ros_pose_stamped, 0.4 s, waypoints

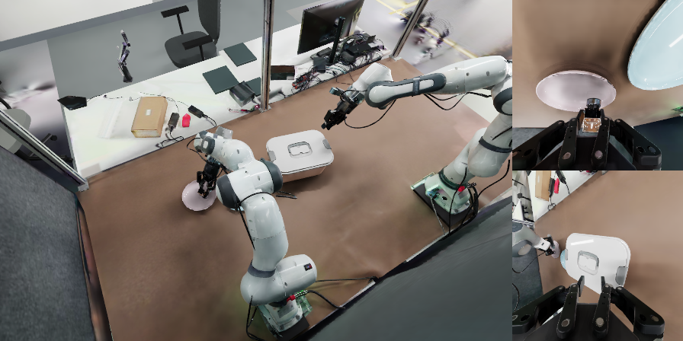R 488 -64 283, 5 55 -84, -7 -83 -55, 36. L 569 601 69, -37 61 -70, -88 -47 5, 35. Camera -68 648 1243, 45 -25 -86, -49 -87 0
right_pose: {position: {x: 0.4878, y: -0.0640, z: 0.2830}, orientation: {x: -0.957, y: 0.044, z: -0.015, w: 0.286}}
right_gripper: {position: 0.0356}
left_pose: {position: {x: 0.5689, y: 0.6010, z: 0.0695}, orientation: {x: -0.786, y: 0.481, z: 0.343, w: 0.181}}
left_gripper: {position: 0.0355}

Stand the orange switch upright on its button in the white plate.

right_pose: {position: {x: 0.4876, y: -0.0641, z: 0.2830}, orientation: {x: -0.957, y: 0.044, z: -0.014, w: 0.286}}
right_gripper: {position: 0.0365}
left_pose: {position: {x: 0.5821, y: 0.6238, z: 0.0563}, orientation: {x: -0.775, y: 0.449, z: 0.386, w: 0.222}}
left_gripper: {position: 0.0000}
